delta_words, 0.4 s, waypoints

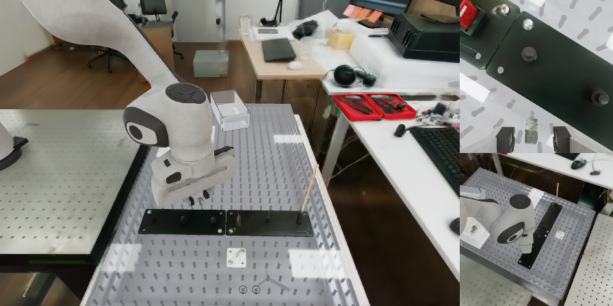R -77 483 415, 0 100 0, -86 0 -51, 32. Camera 504, 0 63 77, 100 0 0

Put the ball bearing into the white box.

R right 3 down 8 cw 3 tipleft 1 open 2
